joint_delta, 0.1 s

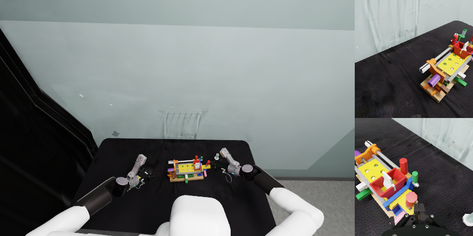R joints 78 57 -107 -82 75 -1 23, 546 -162 145, 51 70 -50, 81 -59 -1, 0. L joints -88 89 112 -122 -79 17 4, 434 235 178, 66 -43 -62, -54 -84 0, 0. Camera -79 65 1197, 70 2 -71, 5 -100 3

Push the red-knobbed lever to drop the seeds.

R506495504480504512481500
